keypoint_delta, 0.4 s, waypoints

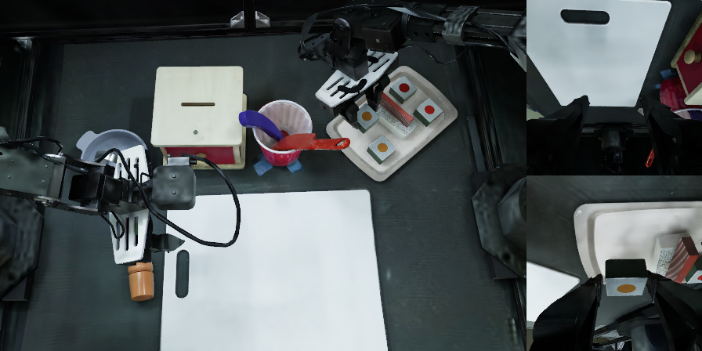R 174 798 416, 22 94 -25, 76 -1 65, 36. L -126 706 199, 51 86 3, -7 0 100, 57. Camera 866, 0 94 35, 100 0 0

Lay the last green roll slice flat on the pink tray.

R497514503511500505494499490 L500500500500500504501500495
